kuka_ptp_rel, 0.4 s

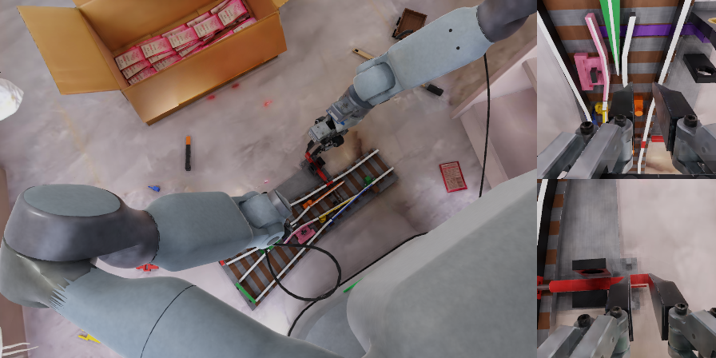R joints 4 57 -101 74 45 2 -19, 373 -84 52, -1 50 -86, 100 5 2, 16. L joints -17 -60 116 -107 114 -24 12, 253 90 102, 1 -24 -97, 100 5 0, 16. Camera 151 199 1089, 21 -14 -97, -55 -84 0

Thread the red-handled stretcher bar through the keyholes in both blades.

R: PTP_REL {A1 -0.23, A2 0.94, A3 0.08, A4 -1.88, A5 1.06, A6 0.39, A7 -2.27}
R: GRIP(0.0)
L: GRIP(16.6)
